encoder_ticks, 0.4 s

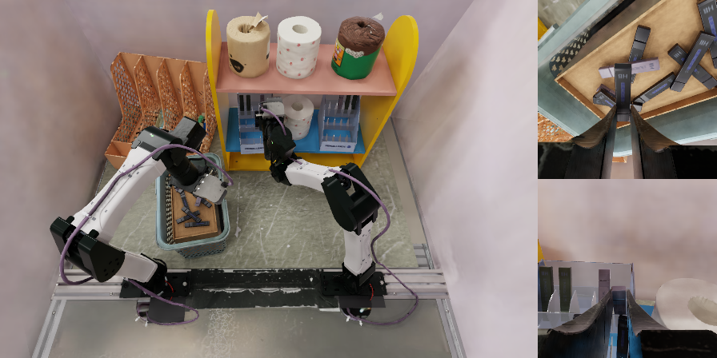R joints 38 113 71 58 32 -13, 503 -39 270, 97 7 25, 6 -100 7, 12. L joints -30 82 87 -86 10 89, 232 183 216, 6 -22 -97, -87 46 -16, 12. Camera -178 -8 951, 51 -3 -86, -1 -100 3
2477,3339,2859,2713,2412,1903,12,1710,2981,3036,1074,2159,3059,12

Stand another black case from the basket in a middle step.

2477,3333,2854,2727,2413,1905,0,1710,2970,3047,1073,2161,3058,0
